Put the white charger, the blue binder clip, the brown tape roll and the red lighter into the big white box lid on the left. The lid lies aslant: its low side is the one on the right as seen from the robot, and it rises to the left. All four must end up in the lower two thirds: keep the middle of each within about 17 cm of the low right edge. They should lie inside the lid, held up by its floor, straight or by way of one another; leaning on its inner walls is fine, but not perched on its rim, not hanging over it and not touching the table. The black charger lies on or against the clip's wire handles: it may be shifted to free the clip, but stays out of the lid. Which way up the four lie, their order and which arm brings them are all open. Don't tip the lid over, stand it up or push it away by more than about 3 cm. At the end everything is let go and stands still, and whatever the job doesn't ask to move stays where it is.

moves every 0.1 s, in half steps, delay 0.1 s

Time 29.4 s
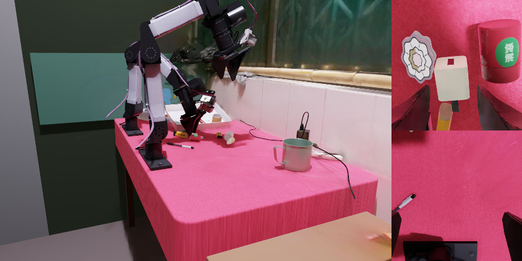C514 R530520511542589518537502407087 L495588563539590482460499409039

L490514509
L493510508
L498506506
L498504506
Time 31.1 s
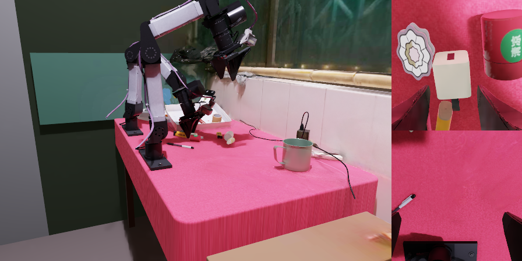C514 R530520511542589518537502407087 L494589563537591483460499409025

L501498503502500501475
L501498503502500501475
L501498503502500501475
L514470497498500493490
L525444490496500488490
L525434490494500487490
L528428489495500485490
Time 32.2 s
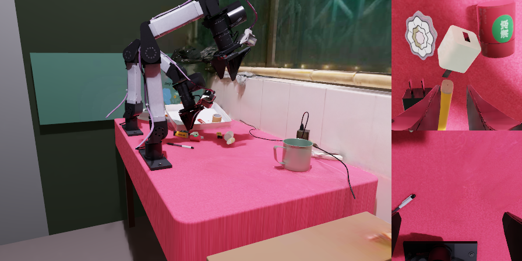C514 R530520511542589518537502407087 L494577563537591483460499409000

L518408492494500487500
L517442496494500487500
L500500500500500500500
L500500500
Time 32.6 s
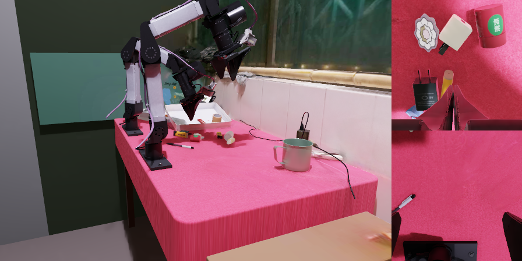C514 R530520511542589518537502407087 L495570563539590482460499409000

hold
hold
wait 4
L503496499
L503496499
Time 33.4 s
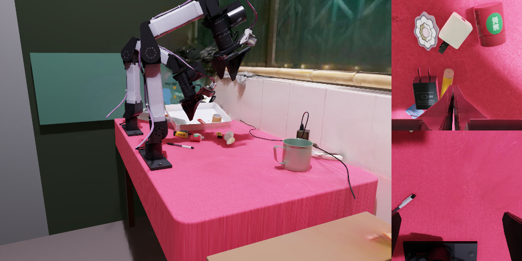C514 R530520511542589518537502407087 L495570563538591483460499409000

L503496499
L515486499500522496514
L528476500503546493509
L529478498507566494513
L523484500508576497506
L515494499509582499512
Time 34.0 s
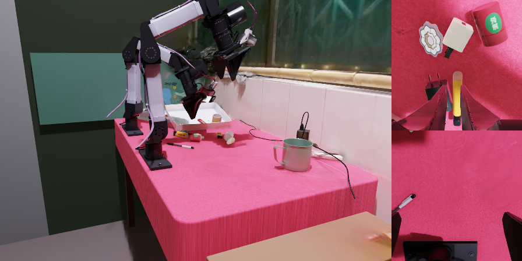C514 R530520511542589518537502407087 L497568563533592477439503421015

L514496497507584498509
L517494494506584496513
L517494494506586496509
L517494494506586496513
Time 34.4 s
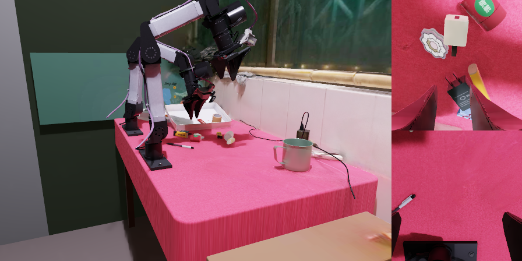C514 R530520511542589518537502407087 L498569563519594473412504452031

L517496494503586497509
L518498492503586497513
L517498489501586496509
L517498489504586495513
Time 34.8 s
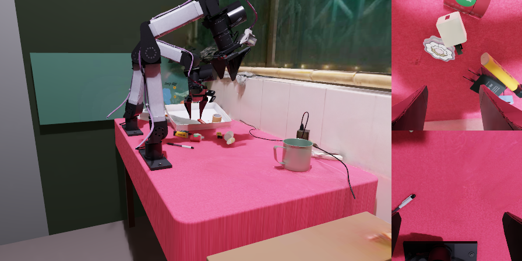C514 R530520511542589518537502407087 L499569563504596473400502491047

L515498489506588496509
L519516484501568496506
L523532479499548497500
L511548476497528501500
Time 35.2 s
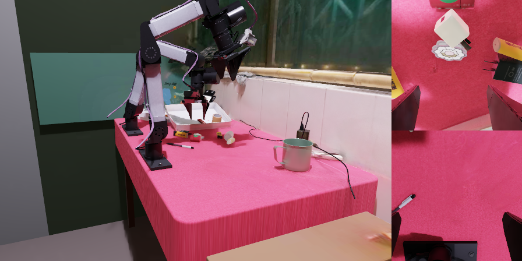C514 R530520511542589518537502407087 L500572563494597477403500525056

L499554474496516505500
L496538477497510503500
L486528486497506507500
L487518489496504505500
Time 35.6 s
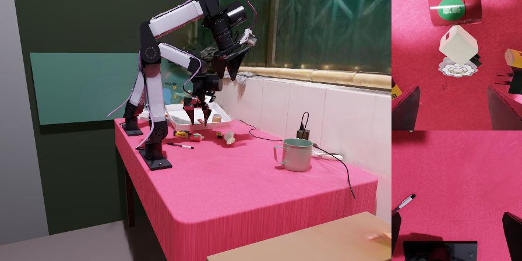C514 R530520511542589518537502407087 L502577561492597478405499530056

L488512491496504505500
L488512491496504505500
L490512492497504503500
L488512491497504503500
L488510491496504505500
L490510492496504505500
L490510492497504503500
L491510490495504502500
L490510492497504503500
L490510492497504503500
L490510492497504503500
L484530485501502503500
L478550479506502502500
L477562482507502505500
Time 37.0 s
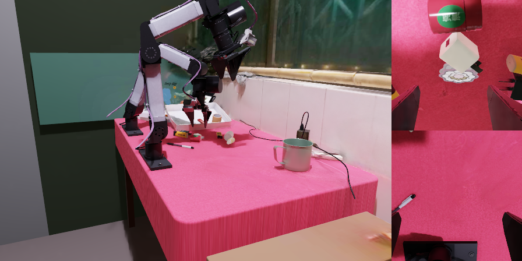C514 R530520511542589518537502407087 L501580559493597478405500532056

L481568493507498505500
L488560504505496504500
L489548506505496504500
L490532505503496503500
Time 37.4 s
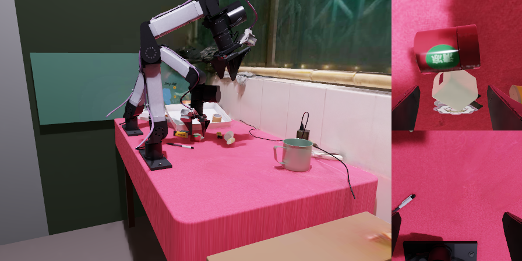C514 R530520511542589518537502407087 L499589558492598480406499533056

L493526502
L497514503501494503500
L503504503502494501500
L503500503502494501500
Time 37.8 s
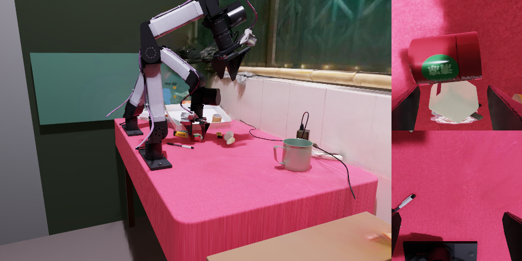C514 R530520511542589518537502407087 L500591558492598481405499532056

hold
hold
L504500500
L504500500
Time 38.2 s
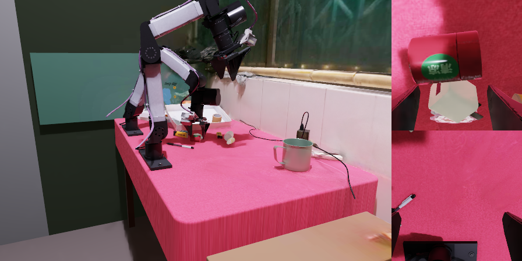C514 R530520511542589518537502407087 L500591558492598481405498531056

L504500500
L504498500
L504498500
L504498500
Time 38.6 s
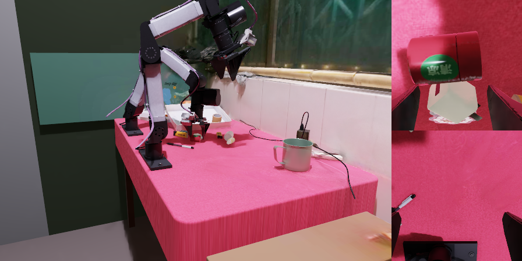C514 R530520511542589518537502407087 L499591558492598481405498531056

L504498500
L504498500
L504498500
L504498500
L504498500498498499460
L504498500498498499460
L503498499498498499461
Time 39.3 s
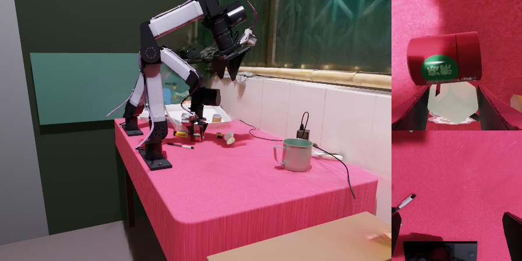C514 R530520511542589518537502407087 L499591558492598481405498531038

L503498499498498499462
L503498499498498499462
L502498501498498499462
L507478498498498495490
L510458495495498492490
L512448496495498492490
L513442494495500492490
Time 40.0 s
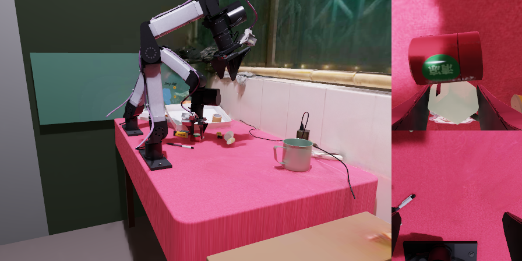C514 R530520511542589518537502407087 L500590558492598481405498530038

L510418495495500492490
L510394497495500490490
L512380496492500486490
L513378494491500486490
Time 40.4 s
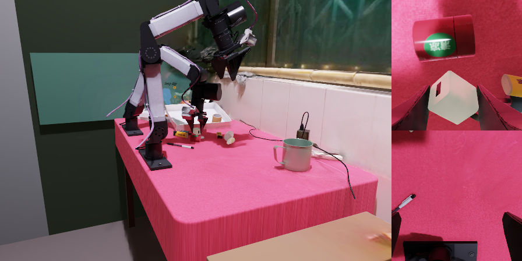C514 R530520511542589518537502407087 L500581558490598482405496530038

L510410495492500486490
L510444497494500489490
L499482502499500497490
L494502504501500503490
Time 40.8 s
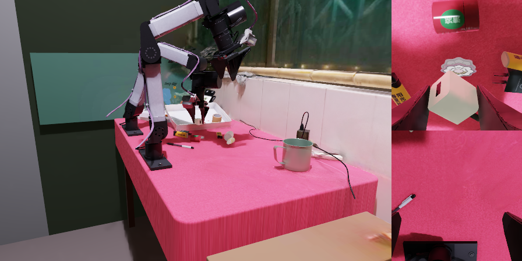C514 R530520511542589518537502407087 L501573558493598481405499530038

L495502502
L495502502
L495502502
L495502502
L495502502
L495502502
L495502502
L495502502
L495502502
L495502502
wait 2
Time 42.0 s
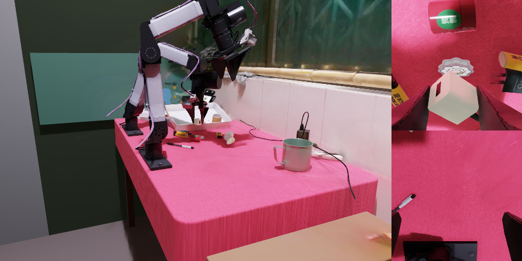C514 R530520511542589518537502407087 L500574558492598481405498530038

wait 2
L500488539504486495490
L500480577507472492490
L499472620511454487490
L505462650515440484490
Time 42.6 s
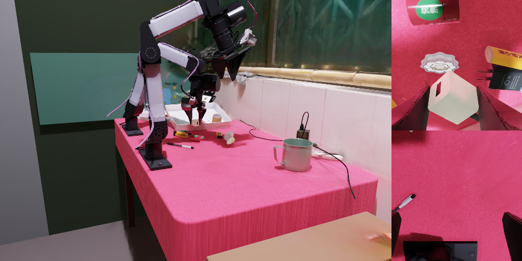C514 R530520511542589518537502407087 L497575567491598485402494520038

L503464660517434485490
L499472660518432486490
L496476661518432486490
L494476661520432486490
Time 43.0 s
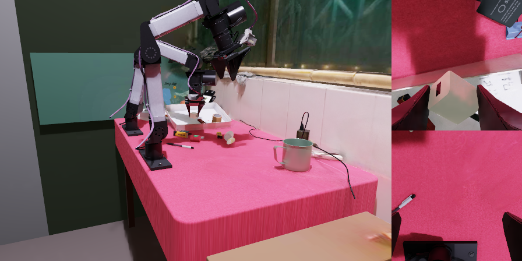C514 R530520511542589518537502407087 L495572593499600492401498484038

L502466662519432484490
L508460664520432482490
L500494650521436489490
L493524636521440495490
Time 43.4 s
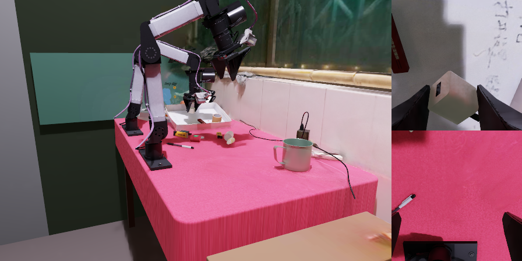C514 R530520511542589518537502407087 L494570619504600502414504449038

L493550591515462499490
L487572555509480505490
L493562525504494506490
L496542516
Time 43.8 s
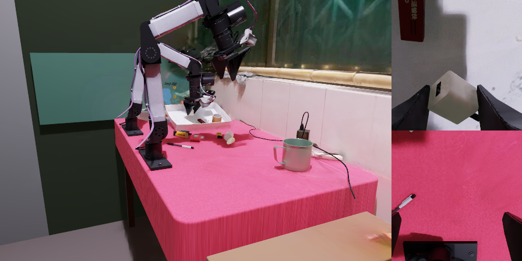C514 R530520511542589518537502407087 L493579629503600507423507437038

L501528515
L503524514
L501522513
L501520513
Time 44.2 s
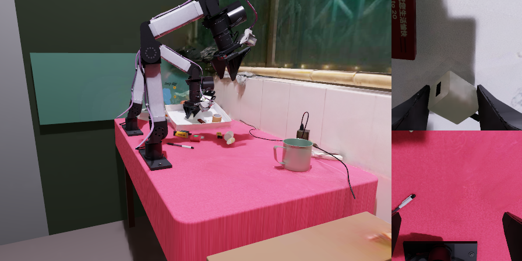C514 R530520511542589518537502407087 L493582629503600507423507437038

L501514513502498501518
L501510513503498499518
L501508513503498499516
L501506513
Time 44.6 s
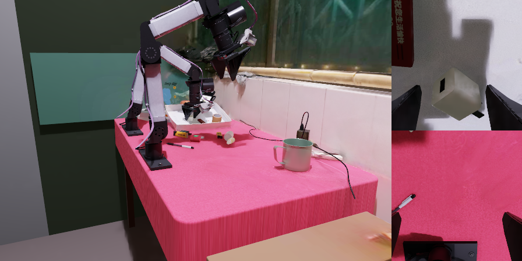C514 R530520511542589518537502407087 L492584629503600507423507437054

L503504514
L503504514
L503504514
L510500508501500498500
L515498501
L514498503
L514496503
L515496506
L515496506
L517496506
L517496506
L517496506
L517496506
L517496506
L513496505
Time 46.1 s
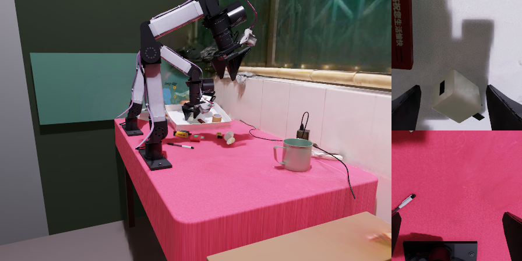C514 R530520511542589518537502407087 L493584629503600507423507437055

L509496504
L506498502
hold
hold
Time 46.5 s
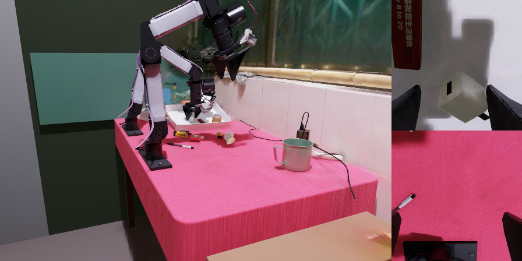C514 R530520511542589518537502407087 L494584629504600508423508437055

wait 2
L506456496500500494500
L512412490502500490500
L501388458496510488500
L489380423489522485500
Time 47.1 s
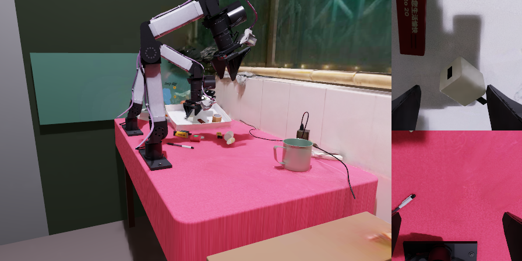C514 R530520511542589518537502407087 L494576628503600507423507436055

L460422382476538484494
L442468360467548485494
L419500347461554491493
L413510342458560497500
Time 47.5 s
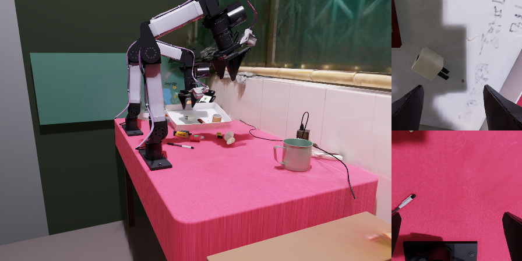C514 R530520511542589518537502407087 L486566609509599494412505453048

L434530359461550496495
L452552374467542496500
L468568415478526502500
L476568446486514508500
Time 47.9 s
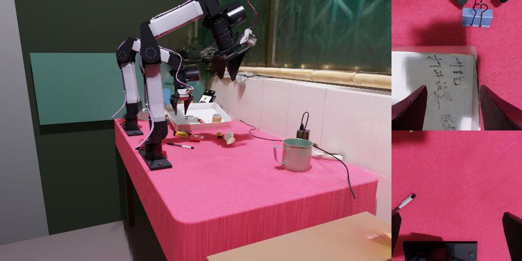C514 R530520511542589518537502407087 L479573589508597477403502475044

L483544472492506505500
L480530484495502509500
L481516488495502507500
L483514489496502505500
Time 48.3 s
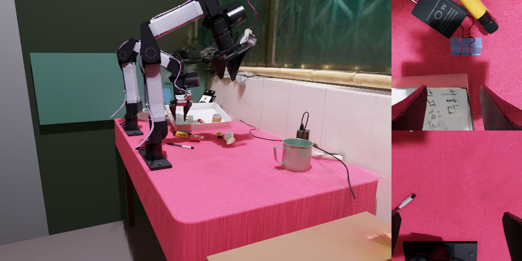C514 R530520511542589518537502407087 L479577587507597475403501475044

L485512490497502503500
L485512490497502503500
L484512492496504505500
L483512494496504505500
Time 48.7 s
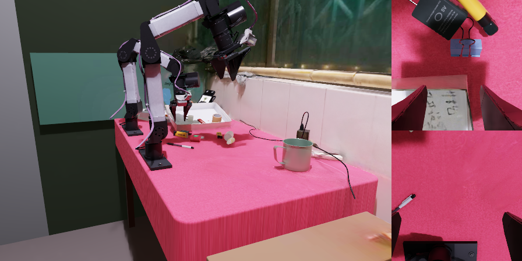C514 R530520511542589518537502407087 L480577587507597475403501475044

L484512492497504503500
L484512492497504503500
L483512494496504505500
L483512494496504505500
L483512494497504503500
L477512487494504504500
L471510480492504503500
L471530480493504506500
L474550484493502506500
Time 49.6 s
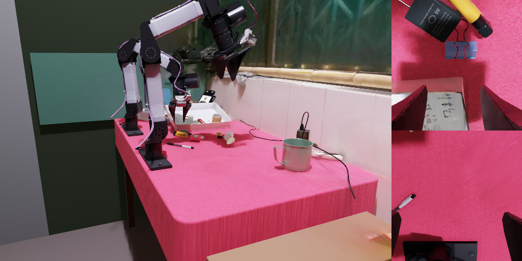C514 R530520511542589518537502407087 L478579586506596474403499476044

L476558489495502507500
L475564493497502507500
L475552493497502507500
L475538493497502507500
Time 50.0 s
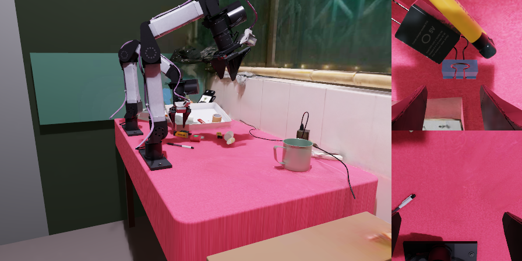C514 R530520511542589518537502407087 L478587585506596473403499475044

L478530491496502505500
L479530492496504505500
L477530493497504507500
L477530493497504507500
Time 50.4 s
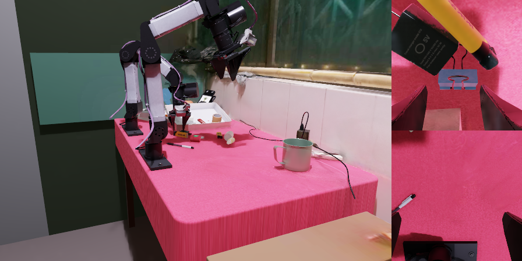C514 R530520511542589518537502407087 L478590585506596473403499475044

L479528492496504505500
L479526494496504505500
L477520493496504505500
L477520493496504505500
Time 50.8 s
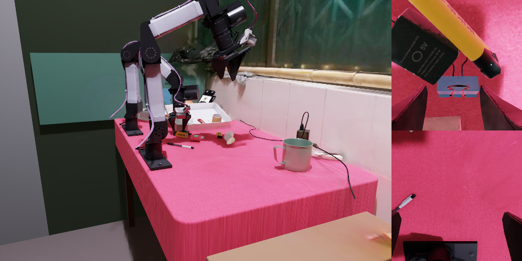C514 R530520511542589518537502407087 L478592585506596473403499475044

L486508497499502504500
L497496501500500500500
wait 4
L501498498500500500460
L501498498500500500460
L501498498500500500470
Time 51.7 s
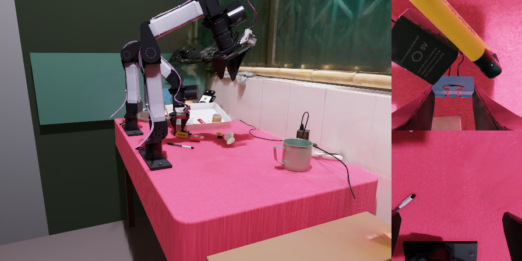C514 R530520511542589518537502407087 L478591585506596473403499475031

L501498498500500500470
L501498498500502500470
L497482501500502496490
L494466504498502493490
L496450500497502490490
